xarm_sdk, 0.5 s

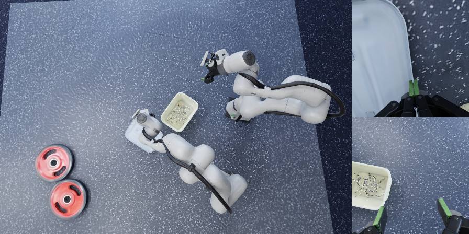R 347 -361 409, 48 -2 -88, 0 -100 2, 87. L 641 26 32, -1 1 -100, -27 -96 0, 2. Camera 394 99 1445, 4 -13 -99, -96 -29 0
right.set_servo_cartesian([347.4, -361.4, 409.1, 178.8, -28.9, 0.7])
right.set_gripper_position(846)
left.set_servo_cartesian([641.2, 26.5, 31.9, -179.8, 0.4, -16.0])
left.set_gripper_position(16)

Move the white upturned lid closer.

left.set_servo_cartesian([641.3, 22.4, 23.0, -179.5, -0.1, -14.9])
left.set_gripper_position(2)
